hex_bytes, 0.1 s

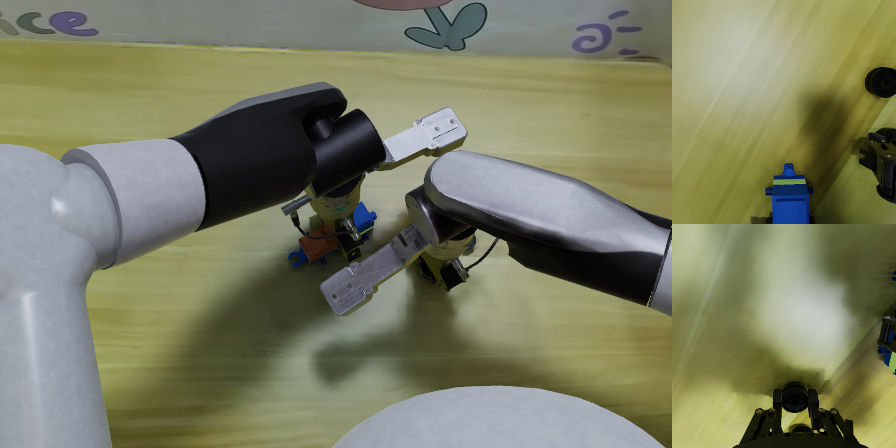R 118 1066 263, 0 100 -1, -50 1 86, 24. L 1 1059 306, 2 100 -1, 51 -2 -86, 30. Camera 1087, 0 96 29, 100 0 0

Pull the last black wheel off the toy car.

80A80480080580D800BAF80A7EC7F980C8027F8A28
